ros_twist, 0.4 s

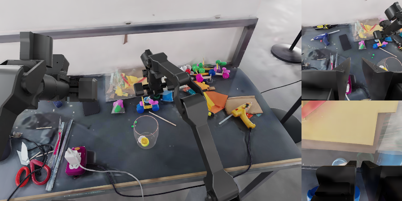R 516 -96 12, 20 1 -98, 10 -100 1, 3. L 294 181 295, 65 -11 -76, -16 -99 1, 22. Camera -132 3 699, 66 -9 -74, -13 -99 0

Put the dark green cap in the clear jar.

right_twist: {linear: {x: -0.056, y: -0.001, z: 0.069}, angular: {x: 0.00, y: 0.00, z: 0.00}}
right_gripper: {position: 0.000}
left_twist: {linear: {x: 0.000, y: 0.000, z: 0.000}, angular: {x: 0.00, y: 0.00, z: 0.00}}
left_gripper: {position: 0.022}
